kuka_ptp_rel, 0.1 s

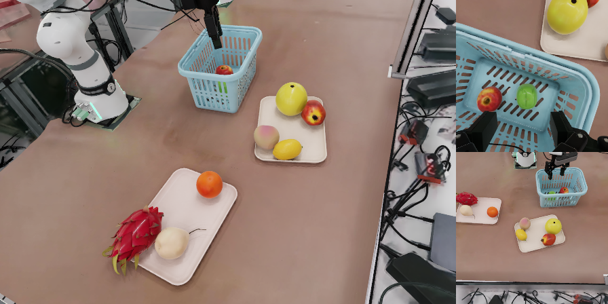R joints 27 -17 0 -146 -4 136 6, 416 203 230, 14 3 -99, 39 -92 3, 67. Camera 860 -604 732, -34 56 -75, 91 40 -11

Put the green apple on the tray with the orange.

PTP_REL {A1 -0.03, A2 0.71, A3 0.00, A4 -0.76, A5 -0.05, A6 1.44, A7 0.07}
